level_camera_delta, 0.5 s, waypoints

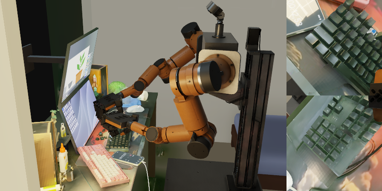R -208 845 1813, 25 95 -17, 96 -27 -10, 34, tips -95 -79 144, -93 -111 149, -69 -127 146, -37 -90 42, -19 -109 34. L -150 839 1657, -9 98 18, -99 -10 9, 16, tips -96 82 141, -83 95 137, -58 109 133, -37 91 43, -18 109 35. Camera 873, 0 34 94, 100 0 0

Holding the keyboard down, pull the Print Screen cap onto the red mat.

R507500500499500495499t501500500i499499500m500500500r500500500l500500500 L500500500500500500499t500500500i500500500m500500500r500500499l500500499
